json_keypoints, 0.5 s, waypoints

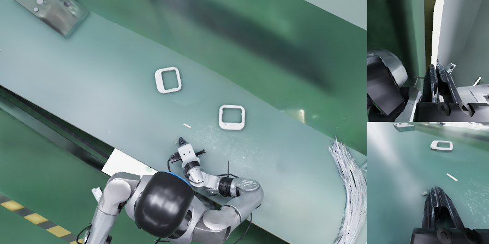R 205 66 8, 57 70 -42, 78 -62 3, 0. L -16 164 5, 99 0 -14, 14 1 99, 1. Camera 93 -3 1277, 14 7 -99, 47 -88 0
{"right": {"points": [136.4, -18.5, 58.0, 197.4, 72.1, 7.3, 213.1, 59.7, 7.9]}, "left": {"points": [-135.1, 164.4, 22.6, -14.8, 164.4, 15.5, -17.8, 164.3, -4.9]}}

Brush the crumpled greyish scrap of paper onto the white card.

{"right": {"points": [126.3, -1.4, 54.1, 177.5, 93.6, 0.6, 194.3, 82.8, 1.3]}, "left": {"points": [-132.2, 162.3, 21.5, -11.9, 162.7, 15.8, -14.5, 162.5, -4.0]}}
